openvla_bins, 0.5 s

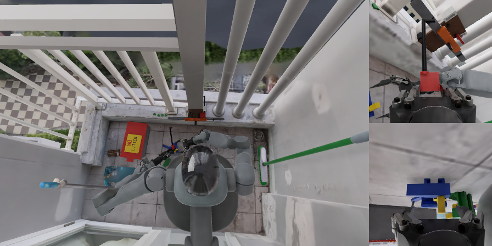R -67 211 1785, -79 37 48, 27 92 -28, 84. L -85 197 1598, 74 -51 44, 51 -2 -86, 39. Camera 1834, -7 -27 -96

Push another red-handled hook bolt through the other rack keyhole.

128 128 128 128 128 128 222 161 89 95 118 197 146 0
